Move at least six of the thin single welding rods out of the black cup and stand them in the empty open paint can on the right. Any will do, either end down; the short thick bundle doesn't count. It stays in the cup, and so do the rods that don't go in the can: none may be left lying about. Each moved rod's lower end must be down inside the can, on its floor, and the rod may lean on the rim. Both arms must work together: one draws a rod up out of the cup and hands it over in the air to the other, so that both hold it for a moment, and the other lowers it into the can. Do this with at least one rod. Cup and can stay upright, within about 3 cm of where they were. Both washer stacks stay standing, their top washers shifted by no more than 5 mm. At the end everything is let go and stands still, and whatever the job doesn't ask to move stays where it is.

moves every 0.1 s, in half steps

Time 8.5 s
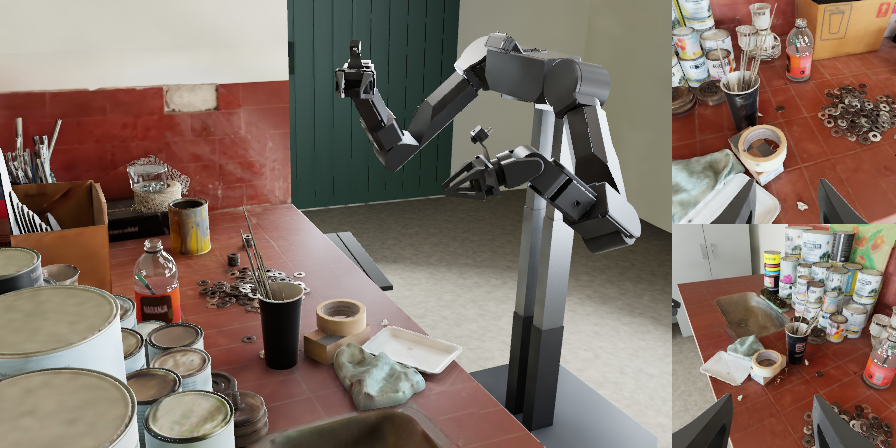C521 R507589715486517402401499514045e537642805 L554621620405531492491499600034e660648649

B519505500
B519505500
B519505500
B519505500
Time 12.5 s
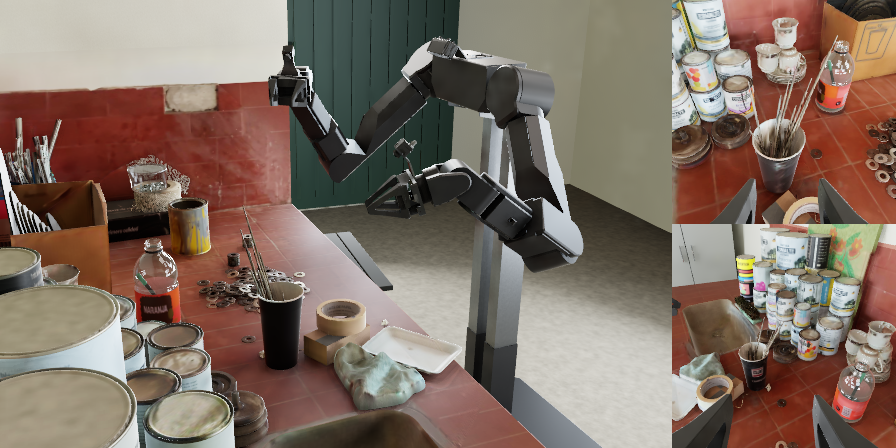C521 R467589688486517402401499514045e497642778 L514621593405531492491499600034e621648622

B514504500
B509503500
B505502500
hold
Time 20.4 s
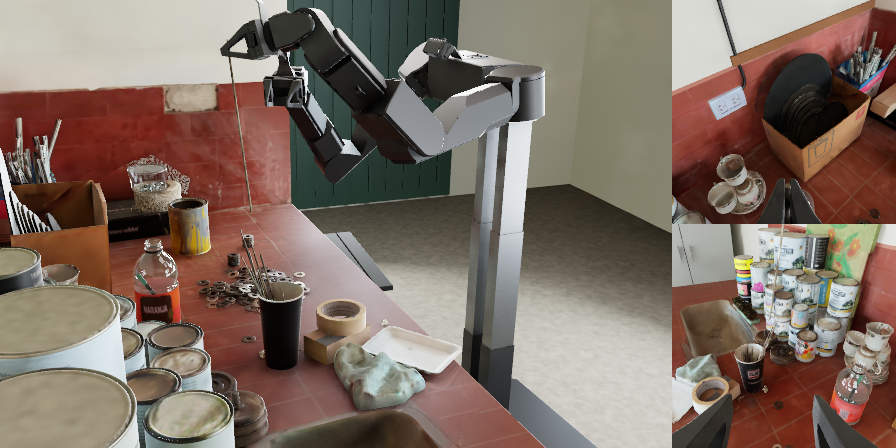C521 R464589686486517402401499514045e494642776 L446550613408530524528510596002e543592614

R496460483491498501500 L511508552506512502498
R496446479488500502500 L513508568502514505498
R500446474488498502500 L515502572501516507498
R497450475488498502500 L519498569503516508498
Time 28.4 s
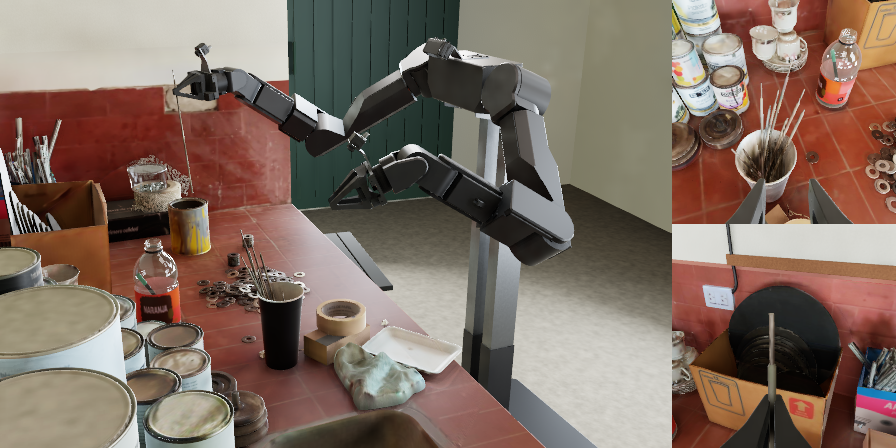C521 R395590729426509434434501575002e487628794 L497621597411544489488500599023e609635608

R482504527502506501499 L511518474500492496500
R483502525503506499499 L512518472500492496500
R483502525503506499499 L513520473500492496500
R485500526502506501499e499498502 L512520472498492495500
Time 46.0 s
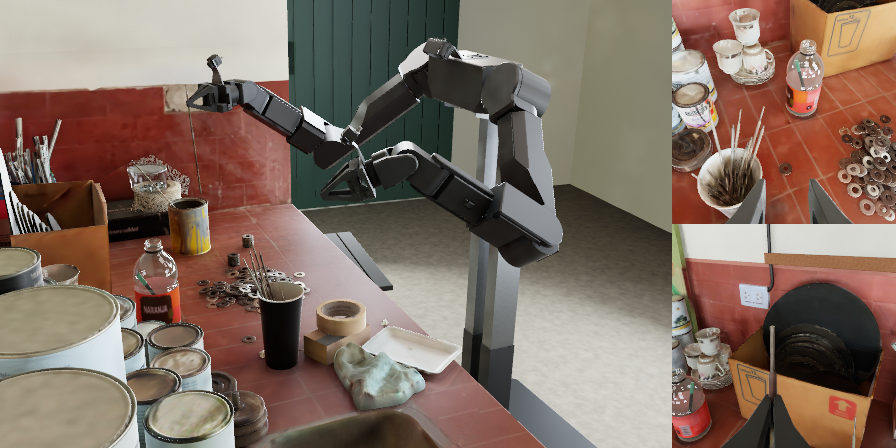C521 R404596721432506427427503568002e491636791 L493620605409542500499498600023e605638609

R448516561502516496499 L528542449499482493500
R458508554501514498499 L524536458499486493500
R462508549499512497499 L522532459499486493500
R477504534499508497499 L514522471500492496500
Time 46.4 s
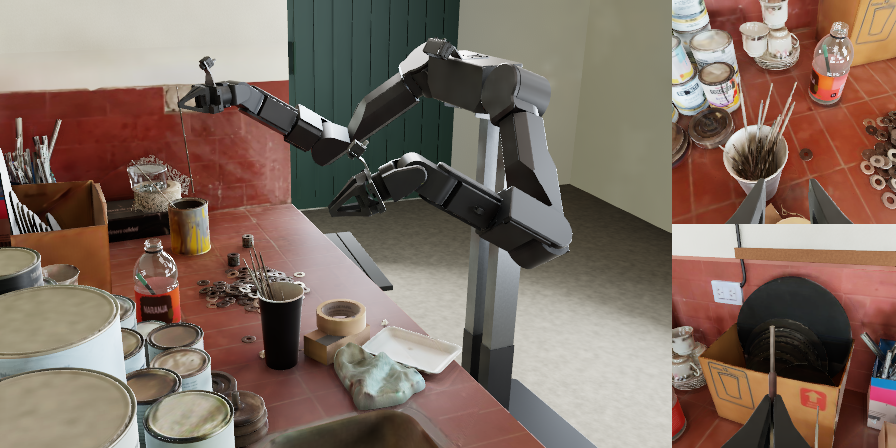C521 R397598728427507432432503573002e491634793 L497625599410544492491499600023e610639610

R479506530501508498499 L512520472500492496500
R479502530500506500499 L512520470498492495500
R478504532499506497499 L513522473498492495500
R480502533499508497499 L513520475500492496500
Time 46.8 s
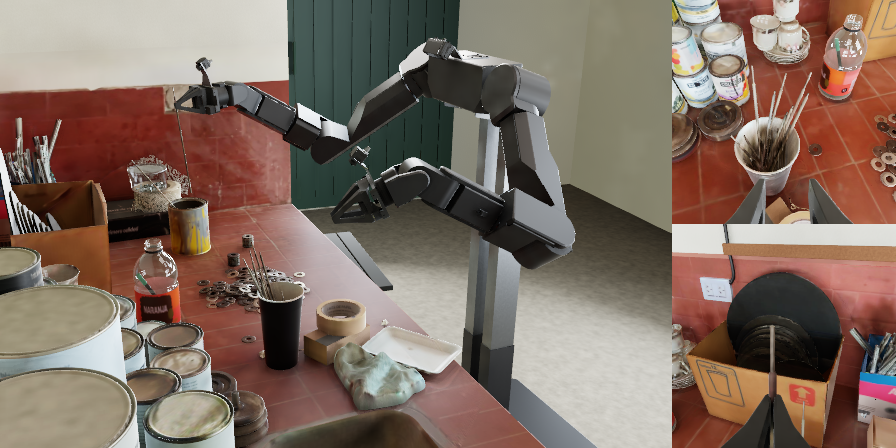C521 R394599731425508434434503575002e490633794 L498628596411545489487500599023e611639611

R482500527498506499499 L512518477500494496500
R483500525 L512518477500494496500
R483502530501506498499 L512518477500492496500
R484502528501506498499 L511516479498494495500
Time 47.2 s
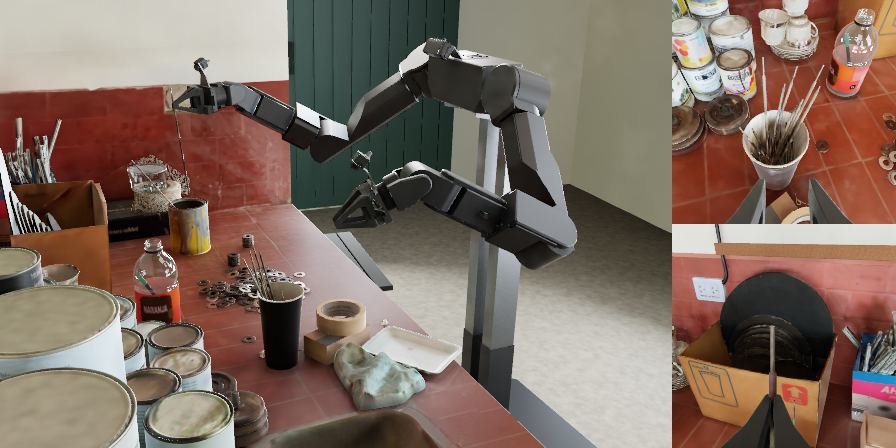C521 R392600733424508435436503576002e490633795 L499630594412546486484500599023e612640611

R489500521 L509512484
R490500518 L506508485e503502503
R493498517 L505508487e503504503
R493498517 L505508489
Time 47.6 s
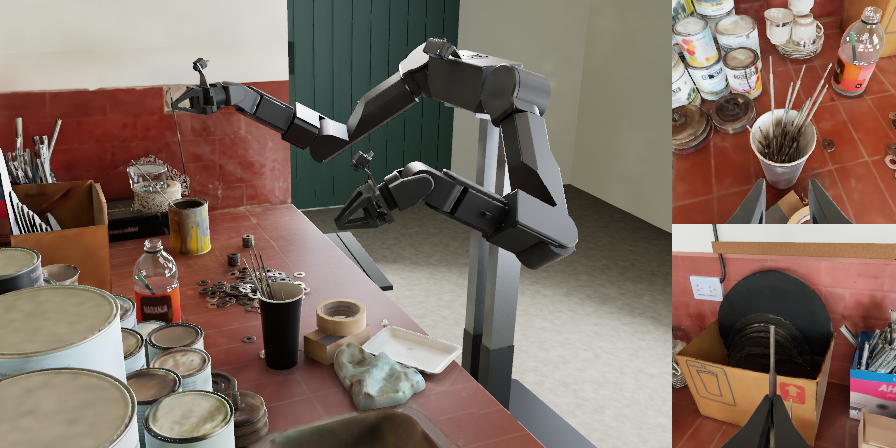C521 R392600733424509436436503577002e490632795 L500629592412546485484501599023e613640611

R493498517 L502510494
R493498517 L502510494
R495498513 L502508496
R498498506 L501506498
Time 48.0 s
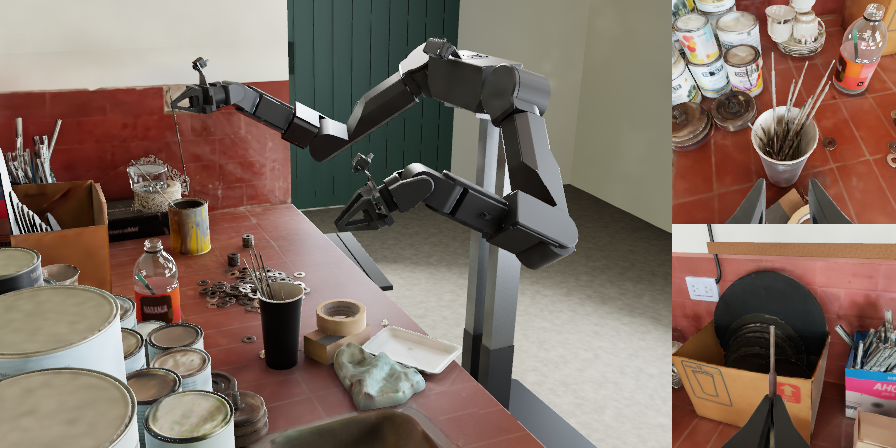C521 R391600735423509437437504577002e490632796 L500630592413547485483501599023e613640611

hold
hold
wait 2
R500524500 L477504493502502501505
R498550499 L455510483503506499505
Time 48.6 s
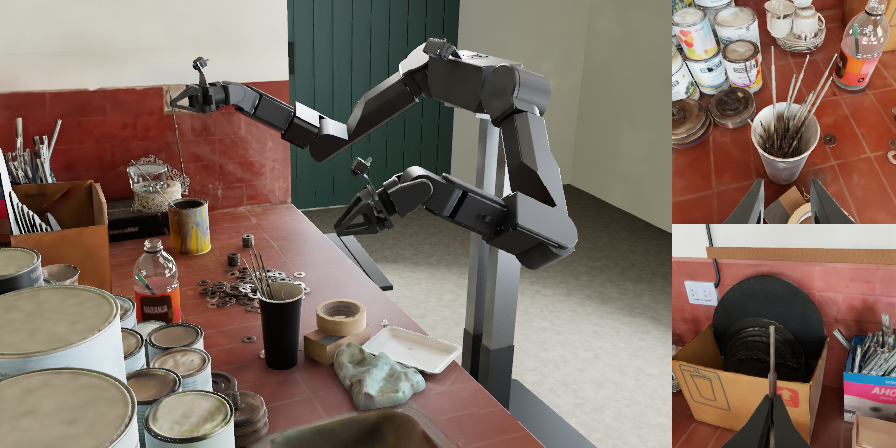C521 R391599735423507437437503578002e490632796 L500632591413548485484500599025e612640611

R499576497500500494499 L439514479504506500500
R497592497502500490499 L437504475504504502500
R495586491502500490499 L438512478503506499500
R492578488503498488499 L437512480503506497500
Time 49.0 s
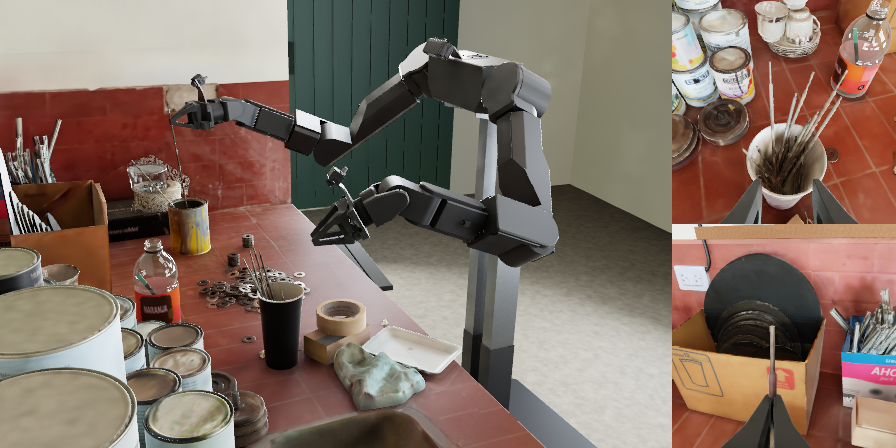C521 R389612737422509438438505579002e492635796 L487636587413549491489498599027e601638609

R488578486504498484499 L438510476503506497500
R487582484503498482499 L438508476504506500500
R486580477503496482499 L441512475505504498500
R485576474503496482499 L440514477503504497500
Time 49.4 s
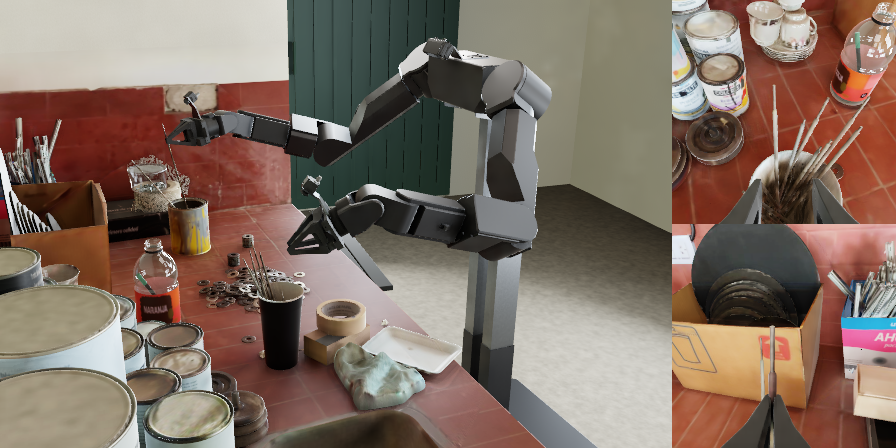C521 R385626738423518439440510579002e492635796 L476639583413550497494496600027e590634608

R487564475503496484499 L442514482503504499500
R490556476503496488499 L452512486
R492550477502496490499 L463510489503502499500
R499534476501496492499 L477502493
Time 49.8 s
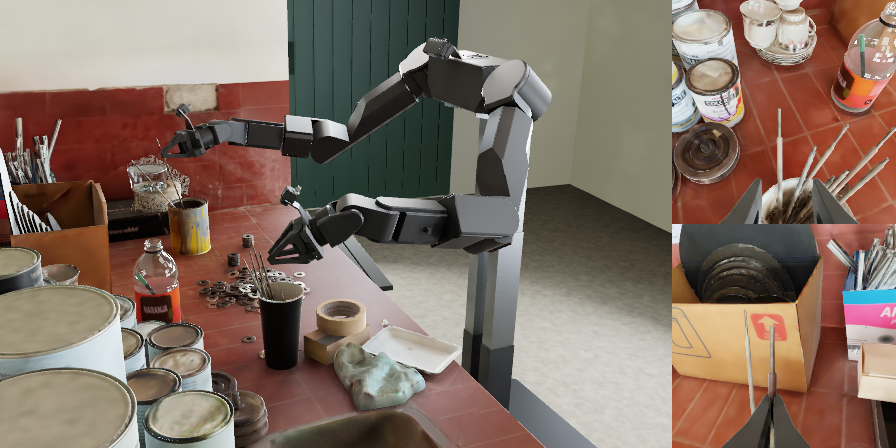C521 R382634738424523439440513579002e490633794 L468643582414550500496494600027e581631608

R501528477501498492499 L479498493
R501526477502496494499 L479498498
R501526477502496494499 L477498503
R500526478502496494499 L478494501
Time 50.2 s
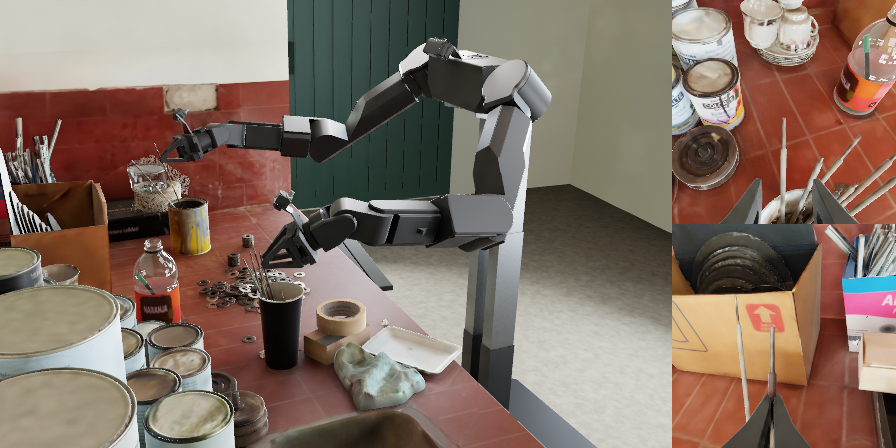C521 R380637738425526439441515579002e489632793 L465645581414551500496494600027e578630608

R502524475502496494499 L481494499
R502524475502496494499 L481494499
R504522476502496496499 L480496500
R505520478 L485492500
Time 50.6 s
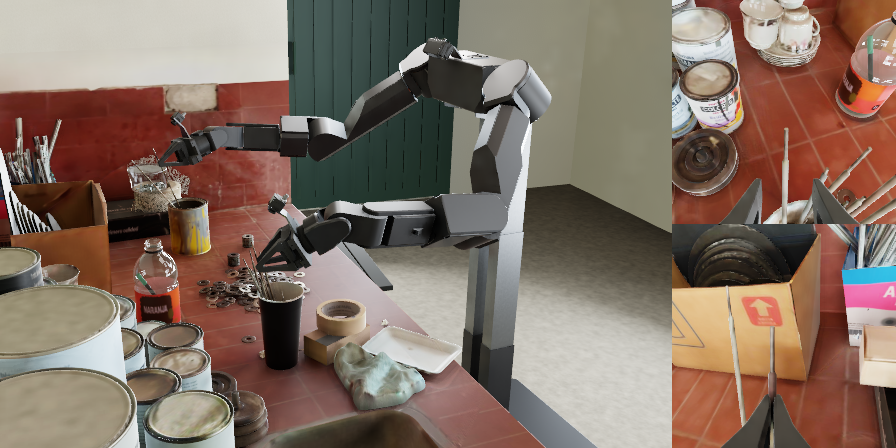C521 R379641738425528440442516580002e488630792 L462646581414551500496493600027e576630608

R506514476 L489488500
R506508474 L492486499
R508506475 L494486500
R507506477 L493486501
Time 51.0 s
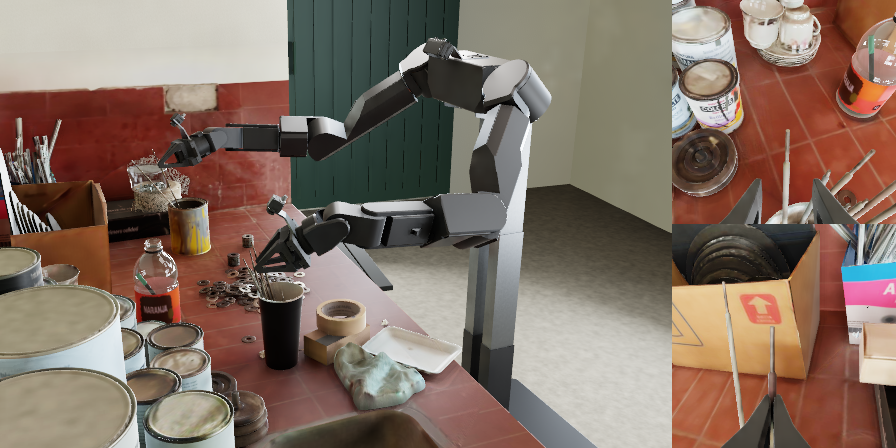C521 R379641737426528440442516580002e487630792 L462646580414551500496493600027e575629608

R507506477 L493484501
R506506481 L496488500
R504502491 L497494501
hold
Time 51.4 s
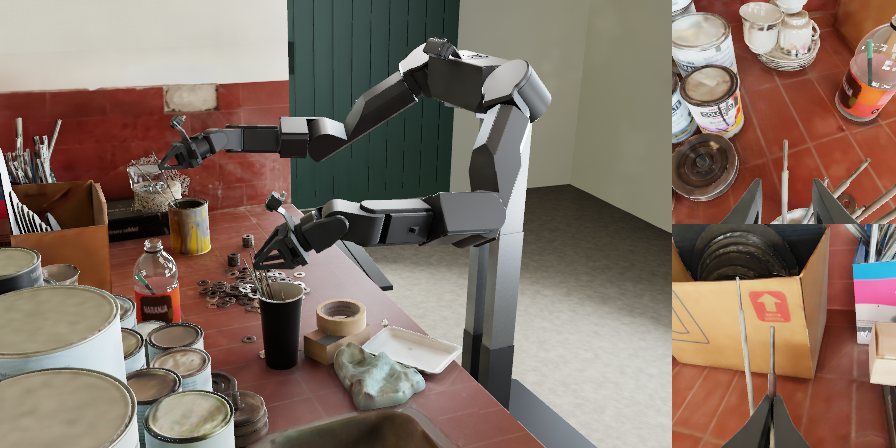C521 R380642735427529438440516579002e487630791 L461645581414550500496494600027e574628608

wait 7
L484508497
L469518496
L464528498
L468534499
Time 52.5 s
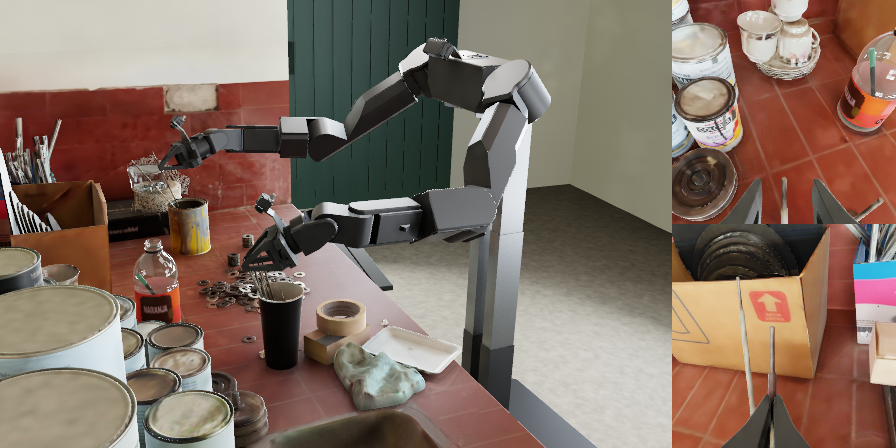C521 R380642734427529438440516579002e487630791 L456646581413549500497495600027e570626609

R500498500500500500521 L486528496502498494473
R500500500500500500521 L498516495502498496473
R500498500500500500515 L504508495501500498487
L504508495
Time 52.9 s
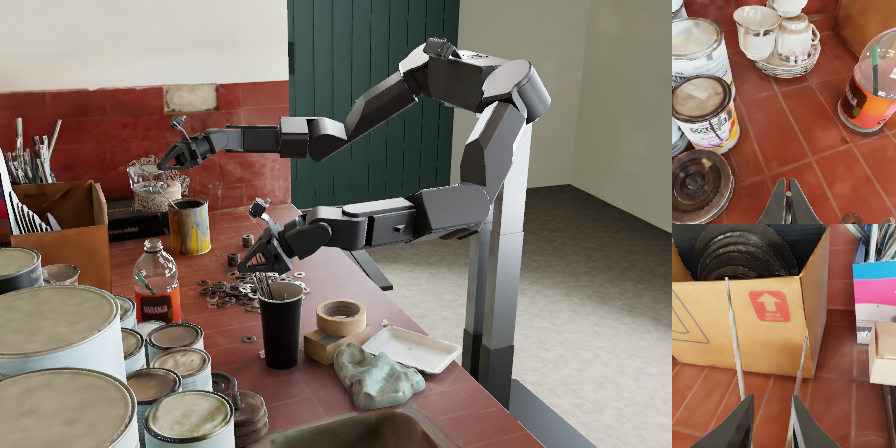C521 R380642735427529439440516579021e487630791 L453648581413550500497495600002e567625609

L504506495
L504508495
L504506495
R517480516 L500494496499498502498
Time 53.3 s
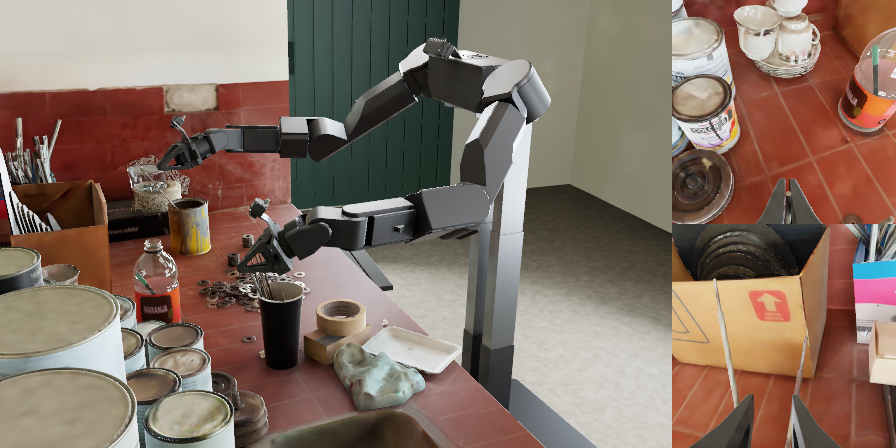C521 R381642734427530438440516579021e488631792 L453648581413550500497495600002e566625609

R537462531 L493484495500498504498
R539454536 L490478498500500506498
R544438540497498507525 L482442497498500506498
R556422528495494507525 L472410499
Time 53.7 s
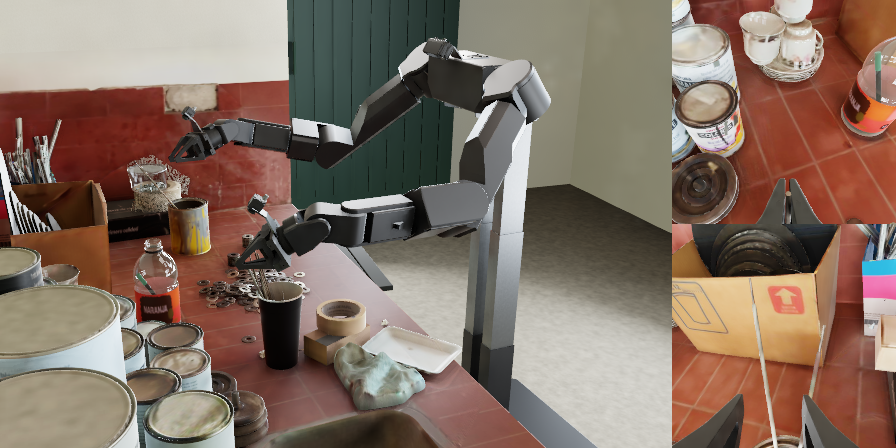C521 R390635737430531436438517576039e493637796 L452644579413550499496495600002e565623609

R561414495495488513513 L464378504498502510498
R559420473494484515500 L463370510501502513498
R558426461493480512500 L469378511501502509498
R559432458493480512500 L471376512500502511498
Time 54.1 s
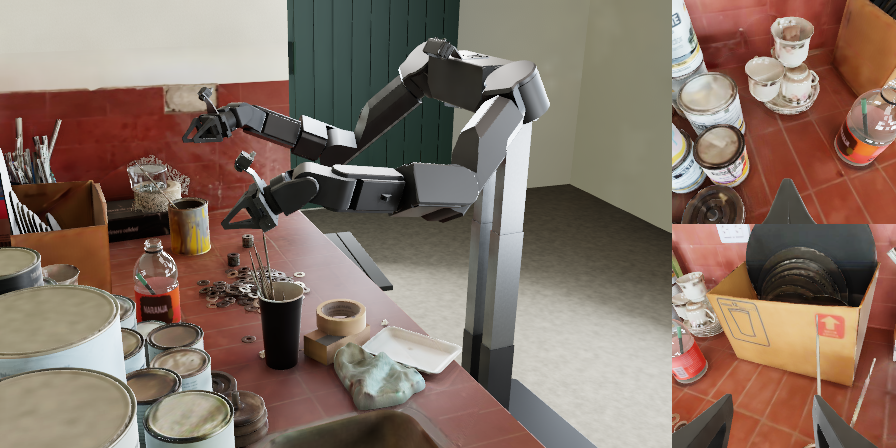C521 R402621731437524426427514567045e496640798 L446622579412547499496496600000e560614608

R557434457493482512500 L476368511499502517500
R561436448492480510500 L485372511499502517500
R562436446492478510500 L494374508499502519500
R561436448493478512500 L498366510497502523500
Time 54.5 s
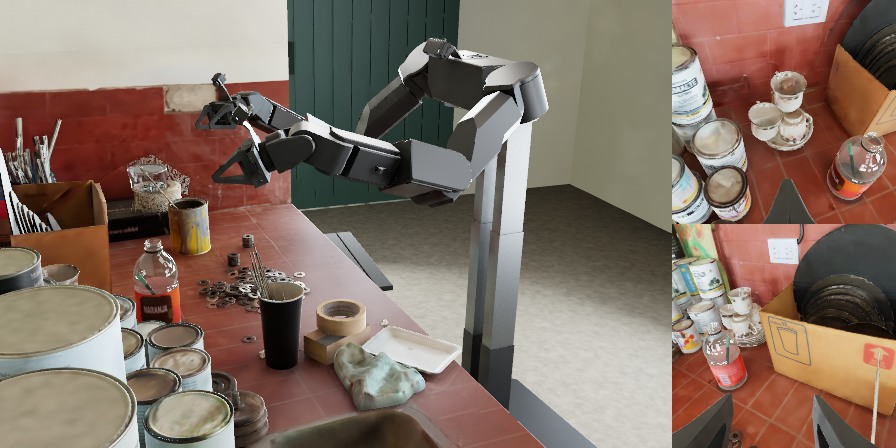C521 R414610722447517417418513555045e496641796 L444600579408538498496496600000e556607607

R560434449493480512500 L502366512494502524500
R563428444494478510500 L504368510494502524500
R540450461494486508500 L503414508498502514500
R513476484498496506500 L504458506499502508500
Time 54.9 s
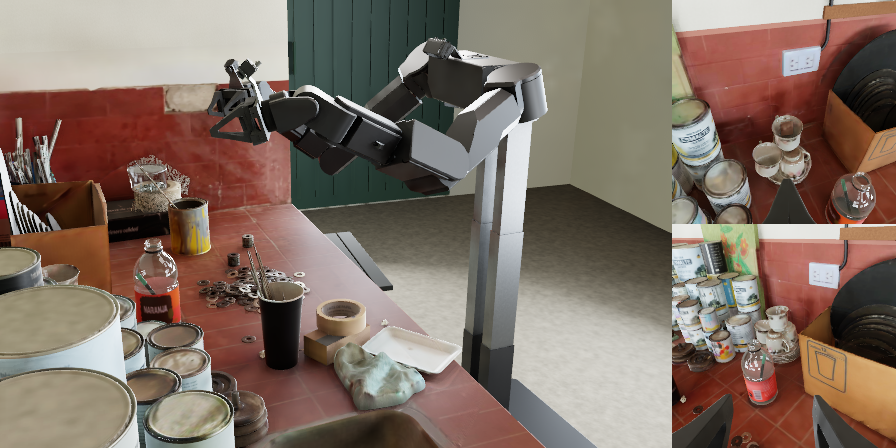C521 R424600713456512411411510545045e495641792 L444581580404528498497498600000e555602606

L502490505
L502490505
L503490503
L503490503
